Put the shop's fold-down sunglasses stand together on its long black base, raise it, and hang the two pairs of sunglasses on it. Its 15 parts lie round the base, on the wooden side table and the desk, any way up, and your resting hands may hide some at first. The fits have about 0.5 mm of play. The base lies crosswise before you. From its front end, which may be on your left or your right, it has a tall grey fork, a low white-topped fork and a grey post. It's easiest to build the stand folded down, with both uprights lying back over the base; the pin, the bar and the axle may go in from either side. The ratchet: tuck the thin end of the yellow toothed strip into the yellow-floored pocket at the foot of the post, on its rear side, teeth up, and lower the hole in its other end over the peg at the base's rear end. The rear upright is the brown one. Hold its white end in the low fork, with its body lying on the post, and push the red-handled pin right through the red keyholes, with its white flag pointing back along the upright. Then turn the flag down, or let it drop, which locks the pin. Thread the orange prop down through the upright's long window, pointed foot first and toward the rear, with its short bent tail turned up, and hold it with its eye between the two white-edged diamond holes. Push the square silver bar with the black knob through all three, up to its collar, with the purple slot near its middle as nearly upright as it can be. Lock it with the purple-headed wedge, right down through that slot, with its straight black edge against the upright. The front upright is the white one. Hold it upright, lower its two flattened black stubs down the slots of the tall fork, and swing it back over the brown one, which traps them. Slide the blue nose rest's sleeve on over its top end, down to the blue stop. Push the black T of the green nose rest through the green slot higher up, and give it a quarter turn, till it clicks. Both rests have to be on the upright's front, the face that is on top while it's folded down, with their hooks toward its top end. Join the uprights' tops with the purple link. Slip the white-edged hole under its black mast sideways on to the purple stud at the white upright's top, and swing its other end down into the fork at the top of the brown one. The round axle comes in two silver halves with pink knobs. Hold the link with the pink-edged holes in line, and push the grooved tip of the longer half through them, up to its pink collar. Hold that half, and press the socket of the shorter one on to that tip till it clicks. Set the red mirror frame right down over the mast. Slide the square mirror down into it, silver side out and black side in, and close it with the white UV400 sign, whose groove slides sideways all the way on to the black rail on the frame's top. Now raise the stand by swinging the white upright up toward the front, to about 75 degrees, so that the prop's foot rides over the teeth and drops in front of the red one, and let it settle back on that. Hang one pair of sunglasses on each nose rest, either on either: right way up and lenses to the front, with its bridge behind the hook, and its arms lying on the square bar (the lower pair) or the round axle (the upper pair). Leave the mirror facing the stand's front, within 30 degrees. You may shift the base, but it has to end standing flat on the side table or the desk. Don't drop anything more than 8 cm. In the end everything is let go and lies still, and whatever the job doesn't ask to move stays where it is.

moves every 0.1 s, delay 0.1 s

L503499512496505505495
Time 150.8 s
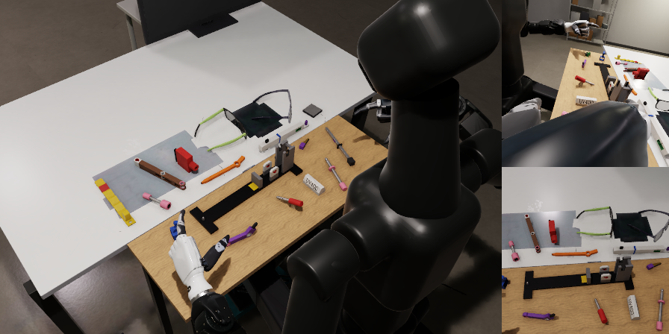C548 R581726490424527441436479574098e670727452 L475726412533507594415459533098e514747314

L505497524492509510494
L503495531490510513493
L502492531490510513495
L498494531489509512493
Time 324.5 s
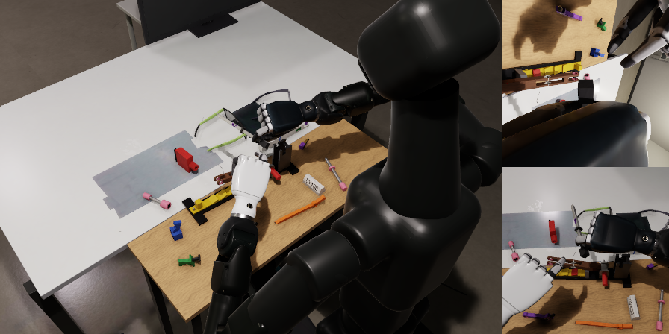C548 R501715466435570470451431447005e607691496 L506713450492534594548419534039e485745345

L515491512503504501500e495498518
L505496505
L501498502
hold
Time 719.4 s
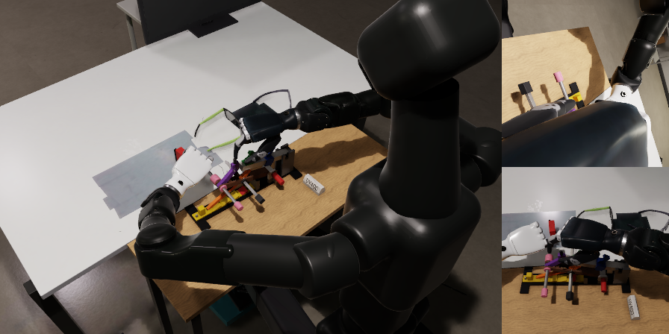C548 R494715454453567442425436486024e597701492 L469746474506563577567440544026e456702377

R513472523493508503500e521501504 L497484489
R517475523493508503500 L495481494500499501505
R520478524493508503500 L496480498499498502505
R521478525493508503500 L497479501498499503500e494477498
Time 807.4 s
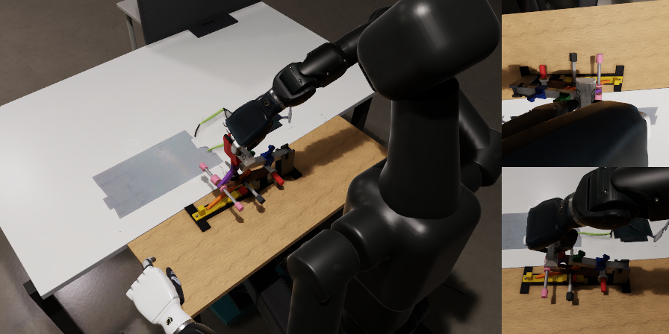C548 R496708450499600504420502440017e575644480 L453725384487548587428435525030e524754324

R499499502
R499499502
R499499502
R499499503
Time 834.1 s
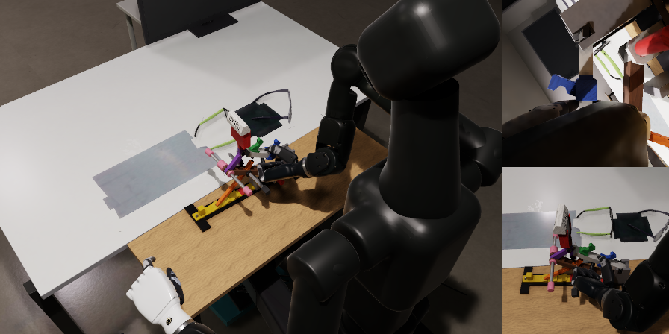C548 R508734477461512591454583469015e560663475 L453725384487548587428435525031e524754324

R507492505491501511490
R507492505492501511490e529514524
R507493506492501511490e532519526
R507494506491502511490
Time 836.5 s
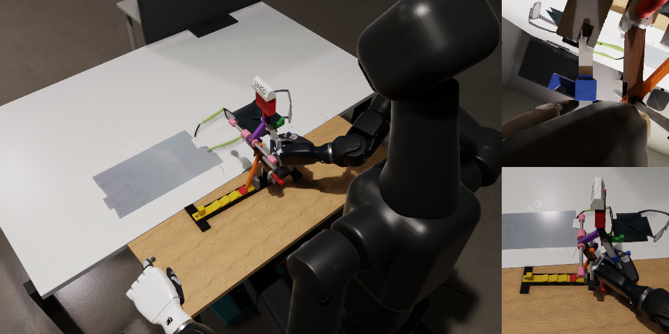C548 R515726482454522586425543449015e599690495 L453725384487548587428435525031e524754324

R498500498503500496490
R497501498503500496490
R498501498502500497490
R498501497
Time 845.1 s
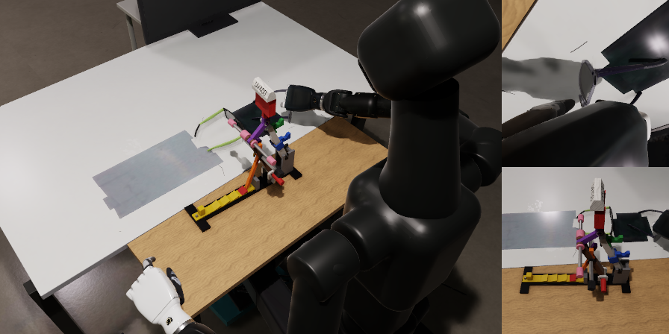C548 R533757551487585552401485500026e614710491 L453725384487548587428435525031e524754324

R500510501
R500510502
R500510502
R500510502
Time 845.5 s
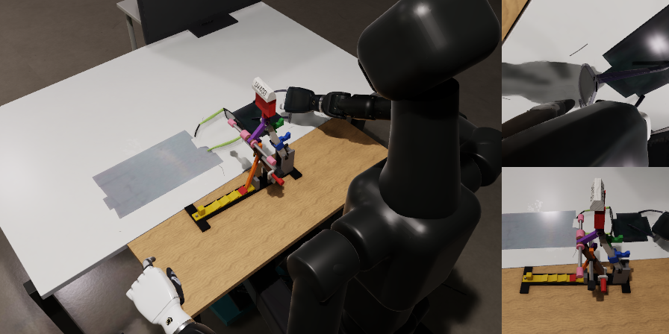C548 R533760552487585551401485500026e612711490 L453725384487548587428435525031e524754324

R500507501
R500505499
R501503499
R501502500
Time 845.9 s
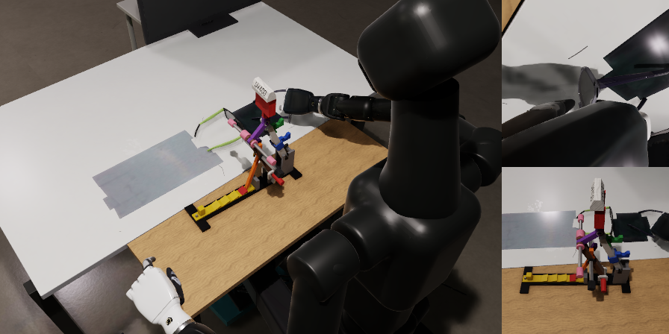C548 R533761552487585551401485500026e611711490 L453725384487548587428435525031e524754324

R501502500
R501502500
R501502499
hold
hold
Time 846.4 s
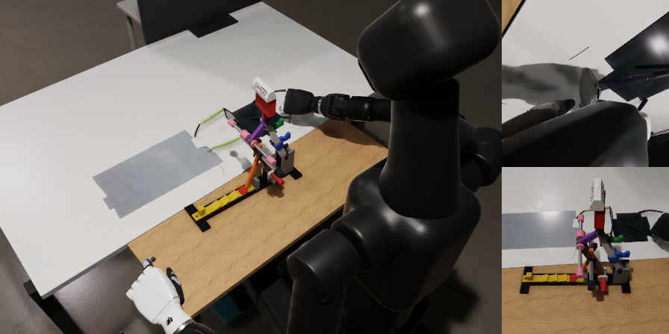C548 R533762552488585551401486500026e611711490 L453725384487548587428435525031e524754324

hold
hold
R500500500500499499475
R500499501500500499475
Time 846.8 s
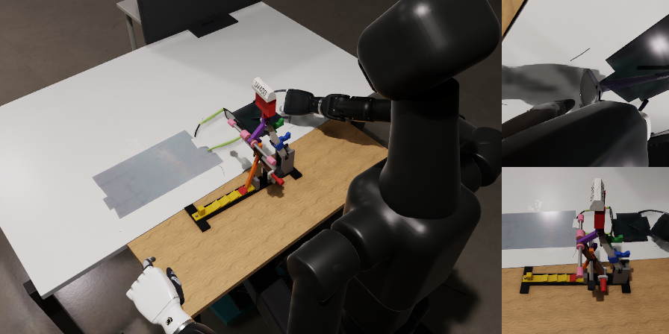C548 R533762552488585551401486500004e611711490 L453725384487548587428435525031e524754324

hold
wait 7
R502488497
R503476495
R503467495
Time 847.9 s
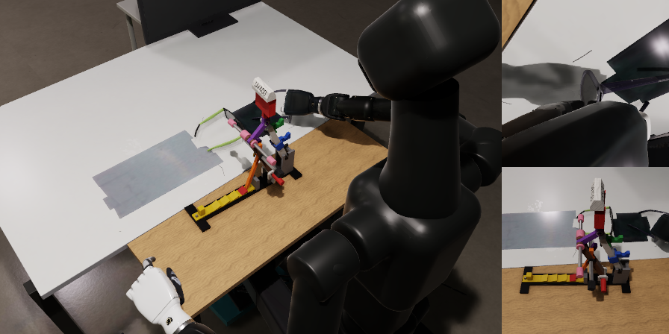C548 R533759550490585551401488500004e613710491 L453725384487548587428435525031e524754324

R504465496
R502478498
R501490501
R501498501
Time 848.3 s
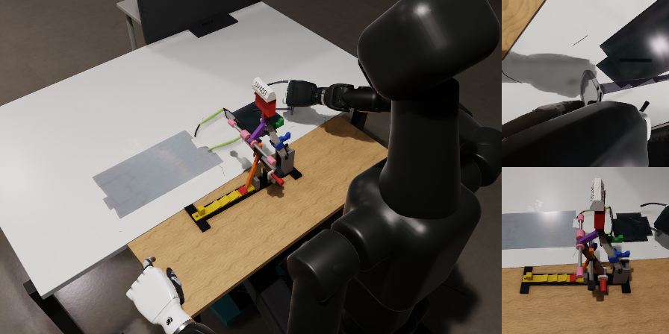C548 R534750550489585552401487500004e618705493 L453725384487548587428435525031e524754324

hold
hold
R512488490499494501500
R523475479499487501500
R535467480500485501500
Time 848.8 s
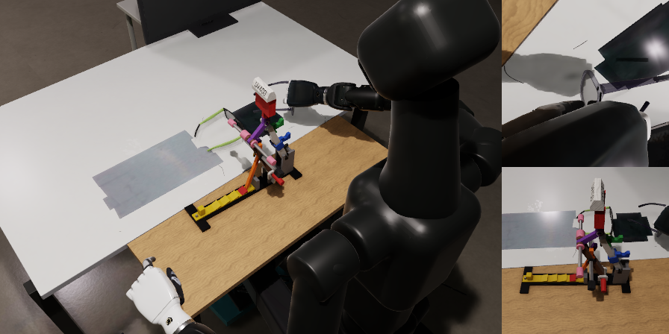C548 R537745543481586548402486487004e626701493 L453725384487548587428435525031e524754324

R540466483500486500500
R538467481500486499500
R535466479501485499500
R528472476501487500500
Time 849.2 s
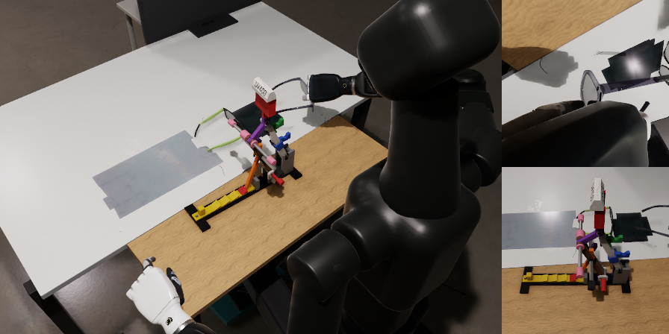C548 R548735534473586543406486469004e640691493 L453725384487548587428435525031e524754324

R522477475501489500500e528467494
R516484477500490500500e520470495
R513485476501490499500
R510485471501490500500
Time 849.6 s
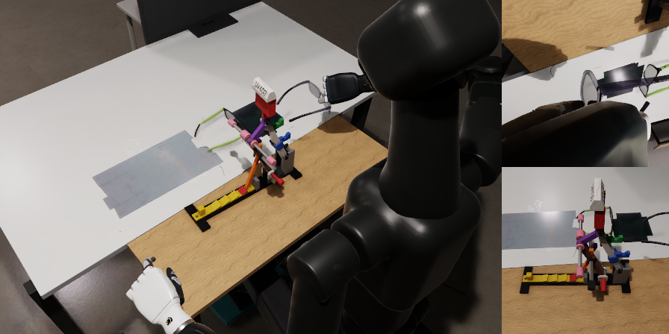C548 R555727523466586537413486453004e650681490 L453725384487548587428435525031e524754324

R508489471500490500500
R505491470500490500500
R503491468500490500500e507482497
R501491469500491500500e504482498
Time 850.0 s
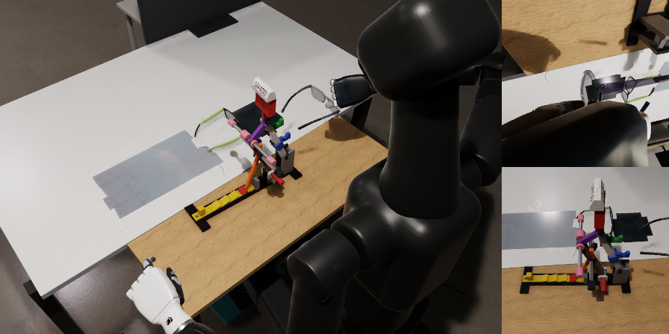C548 R556725509463587531420486442004e653677489 L453725384487548587428435525031e524754324

R490491475501495500500
R479492477501497501500
R479496479500497501500
R480498481
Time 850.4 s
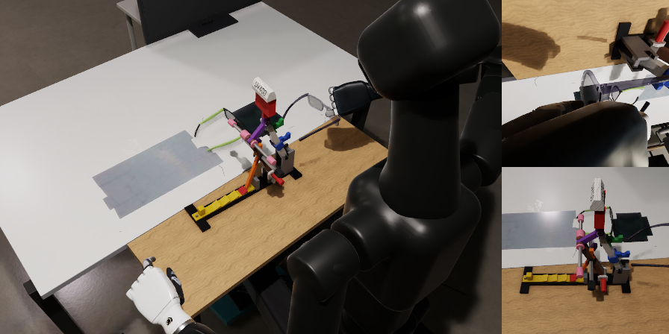C548 R551723501462587530422487439004e651675490 L453725384487548587428435525031e524754324

R482498486
R483498487e484497507
R488498491e489494505
R490497493
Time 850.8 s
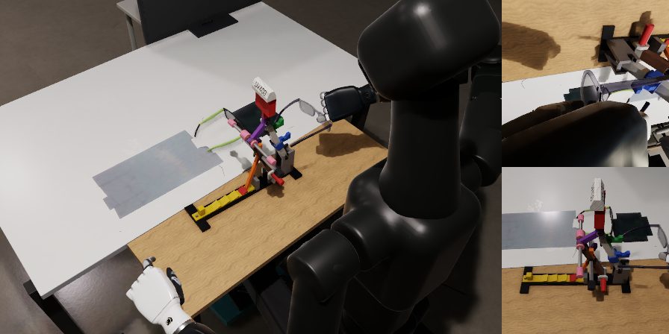C548 R546724498461587529422486438004e647676492 L453725384487548587428435525031e524754324

R490497495
R491499493
R492499493
R492499494
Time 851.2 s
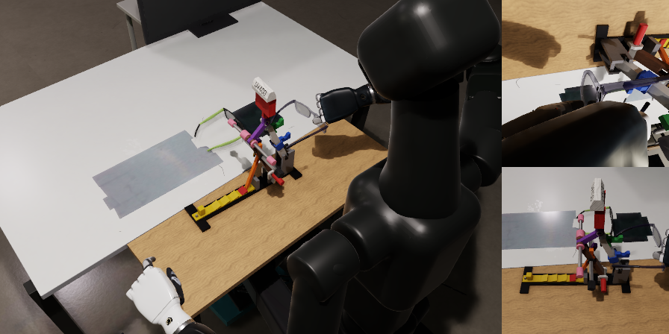C548 R543723496461587530422487438004e644675493 L453725384487548587428435525031e524754324

R492499495
R492499494
R494499496
R497499497
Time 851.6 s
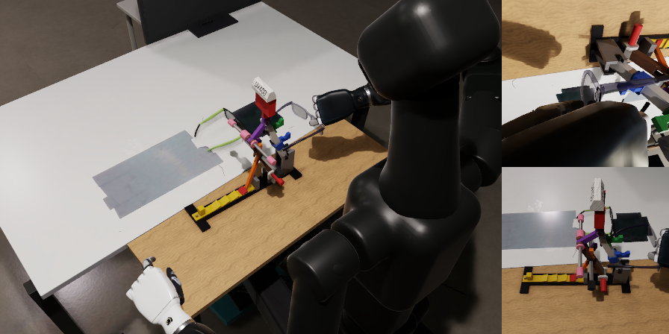C548 R541723494461587530423486438004e642676494 L453725384487548587428435525031e524754324

R498499499
hold
hold
hold
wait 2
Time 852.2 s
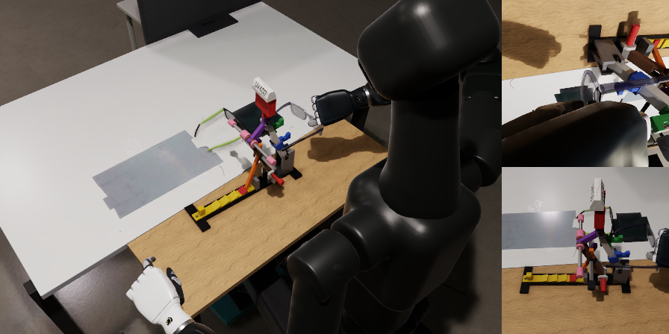C548 R540723494461587530422486439004e641677494 L453725384487548587428435525031e524754324

hold
R494499496500500501500
R487499493499501502500
R481500488
R480500485
R479500483
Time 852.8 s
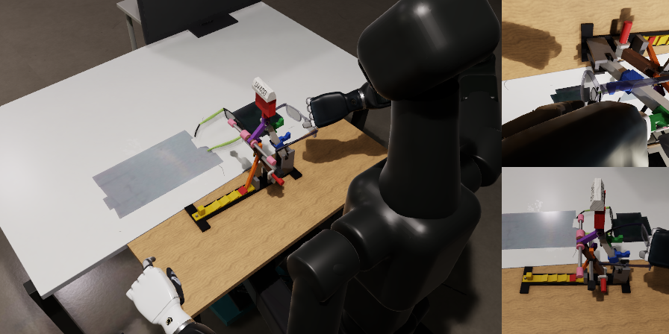C548 R535723491460587530421485440004e636678495 L453725384487548587428435525031e524754324

R479500484501498501500
R479501484
R480503483
R486509488501499500500
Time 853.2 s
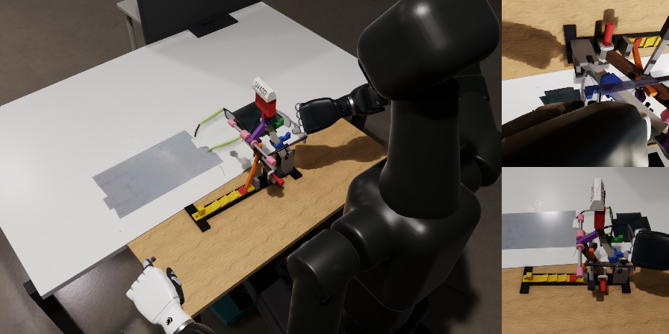C548 R528724486460586530422485440004e629681497 L453725384487548587428435525031e524754324

R491513493
R496511497500500499500
R499512499
R499510501
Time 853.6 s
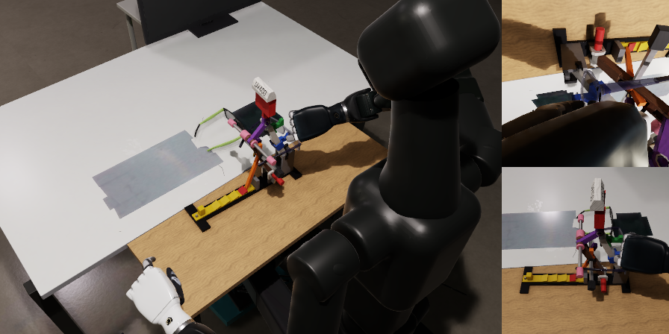C548 R525727483459586530423485439003e625684497 L453725384487548587428435525031e524754324

R500511500500500499500
R501507500
R500506501
R500507501501500499500e500510499
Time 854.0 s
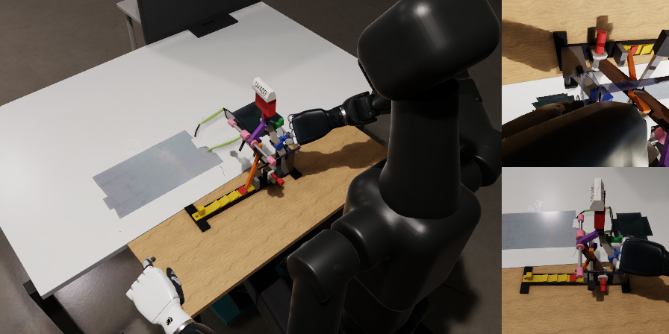C548 R525729483460587530422486439003e624686497 L453725384487548587428435525031e524754324

R500509500e500512498
R500510499
R501508500
R501504501
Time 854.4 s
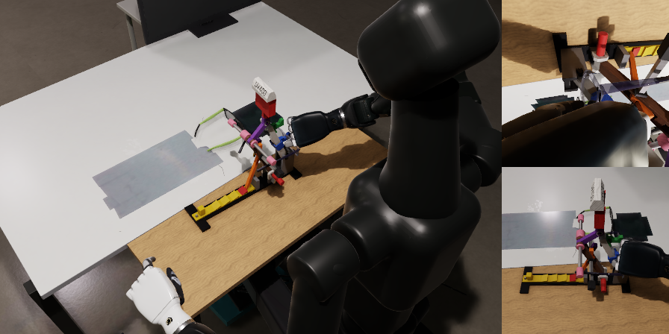C548 R525732483461587531422486439003e624688497 L453725384487548587428435525031e524754324

R501502501
R501502501
R500502501
R500502501
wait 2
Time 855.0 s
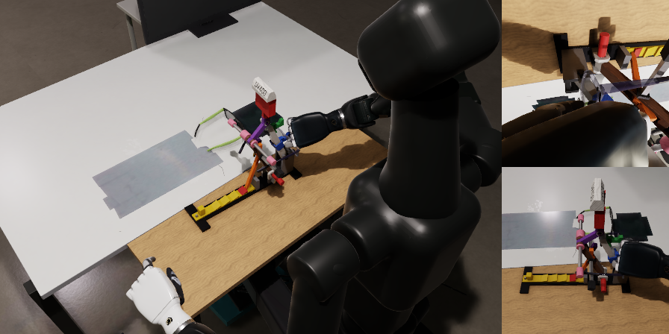C548 R525732483461587531422487439003e624689497 L453725384487548587428435525031e524754324

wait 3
R500500500500500500519
R500500500500500500519
R500500500500500500510
hold
